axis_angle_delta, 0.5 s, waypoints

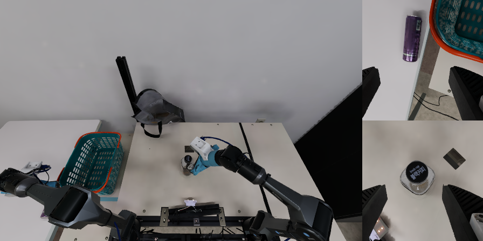R 245 -14 360, 37 41 -84, 74 -67 0, 70. L 121 684 293, 11 33 -94, 22 -93 -30, 84. Camera -61 52 1014, 64 0 -77, 0 -100 0

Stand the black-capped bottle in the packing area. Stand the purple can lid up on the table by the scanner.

right position: 0.0 0.0 0.0; rotation: 0.95 -0.30 0.09 0.1; gripper: 7.0
left position: -3.3 9.9 -13.4; rotation: -0.69 0.45 -0.56 11.4; gripper: 8.4
